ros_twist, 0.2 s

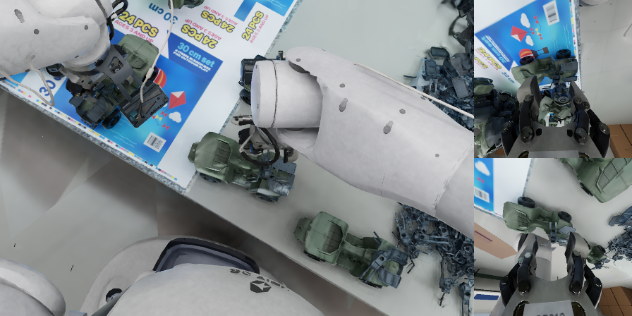R 345 31 131, 0 0 -100, 37 -93 0, 55. L 352 322 131, 1 -1 -100, -90 44 -1, 55. Camera 136 71 857, 23 0 -97, 33 -94 8

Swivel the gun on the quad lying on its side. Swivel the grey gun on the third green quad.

right_twist: {linear: {x: 0.010, y: 0.003, z: -0.084}, angular: {x: 0.02, y: 0.00, z: 0.01}}
right_gripper: {position: 0.042}
left_twist: {linear: {x: 0.001, y: -0.007, z: -0.077}, angular: {x: 0.03, y: 0.00, z: -0.03}}
left_gripper: {position: 0.043}
